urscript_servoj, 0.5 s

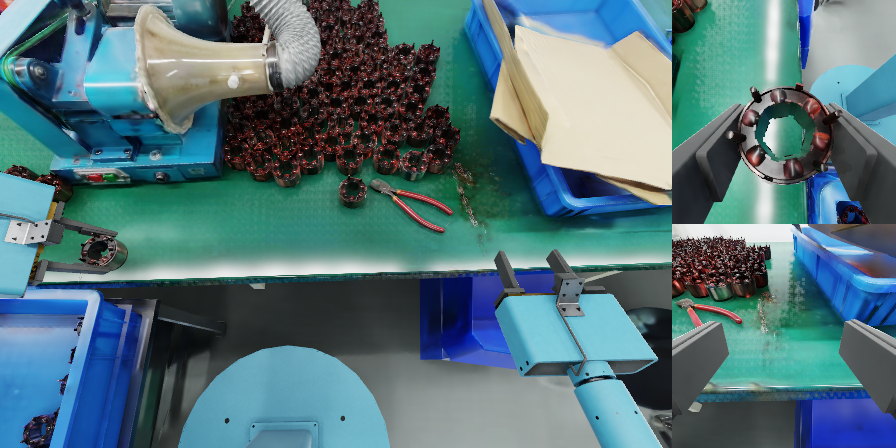R joints 68 -89 75 115 -31 -29 -152, 373 -417 82, 92 1 -38, 1 -100 0, 72. L joints -112 -55 145 -122 -56 67 27, 393 202 92, 3 -64 -77, -100 -2 -2, 45. Camera 248 -126 550, 37 -2 -93, -2 -100 1
servoj([1.1837, -1.5530, 1.3095, 2.0109, -0.5328, -0.5045, -2.6524]) # right
rq_move(0) # right
servoj([-1.9573, -0.9630, 2.5279, -2.1367, -0.9696, 1.1628, 0.4705]) # left
rq_move(94) # left

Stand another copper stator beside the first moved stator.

servoj([-1.9987, -1.3326, 2.5890, -1.9771, -0.6731, 1.2734, 0.2116]) # left
rq_move(255) # left
